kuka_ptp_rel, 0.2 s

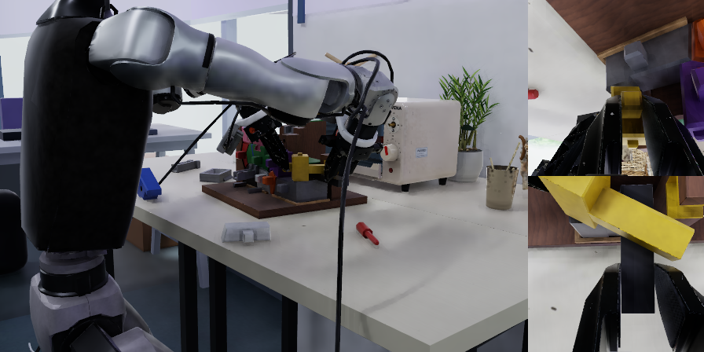R joints -78 -36 54 43 17 19 70, 370 -63 67, 6 58 -81, 99 -10 0, 22. L joints -72 34 -43 6 60 -70 -60, 319 9 80, 41 -27 -87, 56 83 0, 14. Camera -232 -733 236, 55 81 -19, 83 -56 0

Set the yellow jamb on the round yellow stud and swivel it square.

R: GRIP(9.5)
L: PTP_REL {A1 0.06, A2 -1.31, A3 -1.10, A4 -0.40, A5 -4.98, A6 5.01, A7 -7.68}
L: GRIP(0.0)
